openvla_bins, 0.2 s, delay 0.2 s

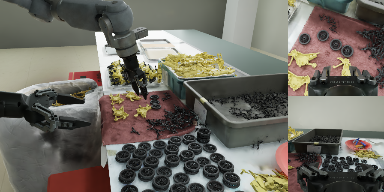R -121 33 518, 91 11 39, 32 39 -86, 102. L -9 -3 921, 25 80 54, 58 32 -75, 48. Camera 421, 0 -92 -39

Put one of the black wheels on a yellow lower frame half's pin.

128 128 128 128 128 128 255 136 133 130 128 120 126 119
